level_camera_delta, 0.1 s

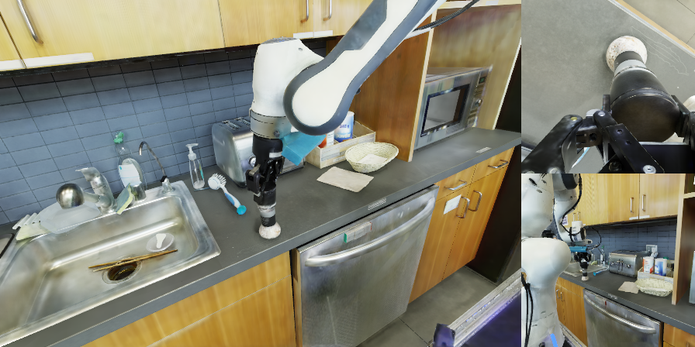R -24 323 547, -17 98 12, -55 1 -84, 54. Camera 450, -5 44 90, 99 10 0

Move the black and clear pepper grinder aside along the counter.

R490503505500500501460
